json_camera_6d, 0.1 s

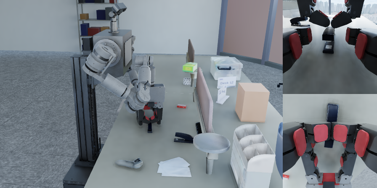R 58 200 1870, -1 89 46, -100 3 -9, 1. L 57 187 1897, 11 54 -83, -99 8 -7, 106. Base. Head -7 49. Camera 868, 0 -94 -34
{"right": {"position": [0.058, 0.200, 1.870], "rotation": [0.091, 0.463, -0.881, -0.996, 0.033, -0.085], "gripper": 0.001}, "left": {"position": [0.057, 0.187, 1.897], "rotation": [-0.029, -0.837, -0.547, -0.994, 0.083, -0.075], "gripper": 0.106}, "base": [0.000, 0.000, 0.000], "head": [-0.121, 0.861]}

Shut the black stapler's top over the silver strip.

{"right": {"position": [0.057, 0.186, 1.865], "rotation": [0.086, 0.466, -0.881, -0.996, 0.030, -0.082], "gripper": 0.000}, "left": {"position": [0.051, 0.190, 1.902], "rotation": [-0.038, -0.838, -0.544, -0.997, 0.068, -0.035], "gripper": 0.101}, "base": [0.000, 0.000, 0.000], "head": [-0.121, 0.859]}
